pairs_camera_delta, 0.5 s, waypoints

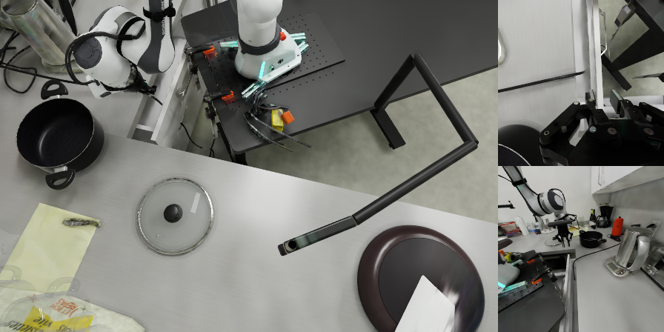R -334 -240 1021, 3 1 100, 95 30 -3, 32. Camera 1005, 0 -33 -95

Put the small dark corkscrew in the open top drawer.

position x=-44 y=+145 z=-112 rotation rx=-12.0 ry=+6.1 rz=+30.7 grip=+20
